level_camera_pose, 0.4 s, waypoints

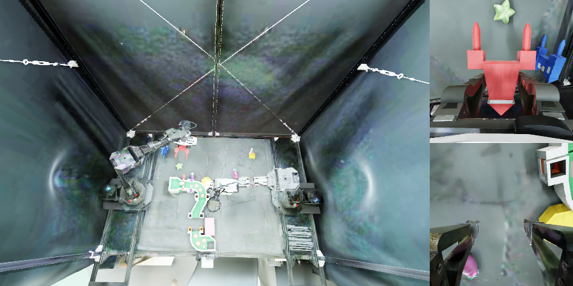R 57 1158 266, 6 99 9, -96 3 27, 49. L -174 1080 515, -18 98 12, -98 -18 4, 41. Camera 1226, 2 90 45, 100 -2 0
R514789316506599509404503527049 L456770379482598512402482504041

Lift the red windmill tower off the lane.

R500786301505599511407501537050 L452787391499600507400498502000
